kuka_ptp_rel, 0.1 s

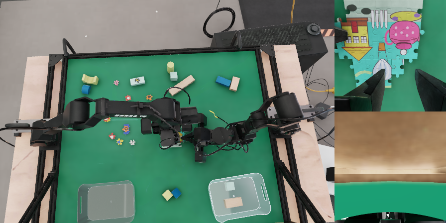R joints 11 116 21 68 15 8, -25 -74 10, 10 90 -43, -99 12 0, 0. L joints 2 139 118 -70 -1 91, 16 -7 29, 1 1 -100, -2 100 1, 31. Camera -204 -12 971, 29 0 -96, -5 -100 -1

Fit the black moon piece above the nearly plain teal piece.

R: PTP_REL {A1 -0.09, A2 0.09, A3 -0.02, A4 0.13, A5 -0.08, A6 -0.04}
L: PTP_REL {A1 0.94, A2 -0.24, A3 -0.22, A4 -0.18, A5 -0.01, A6 -0.86}
L: GRIP(32.0)
